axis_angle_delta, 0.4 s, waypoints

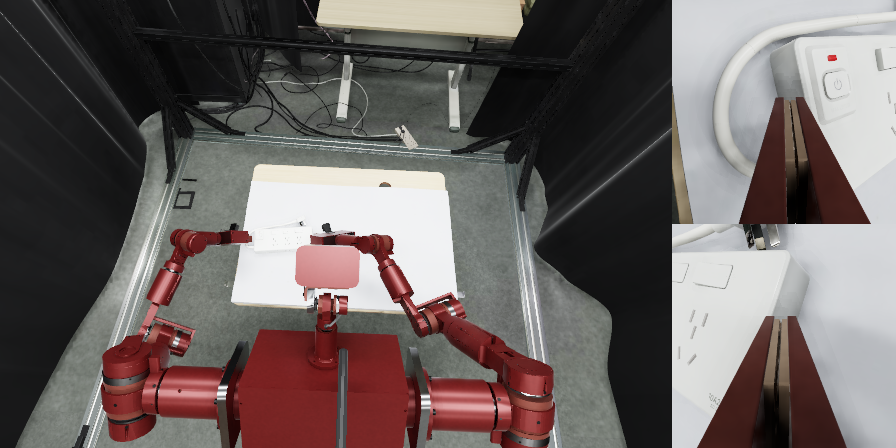R 538 75 33, 37 60 -70, 38 -79 -48, 0. L 518 327 34, 34 -53 -78, -10 -84 53, 0. Camera 3 -21 1296, 42 2 -91, 4 -100 0

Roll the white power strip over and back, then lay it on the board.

right position: 0.2 0.0 -1.3; rotation: -0.60 -0.78 0.17 0.4
left position: 0.2 -0.3 -1.1; rotation: -0.75 -0.44 -0.49 0.2
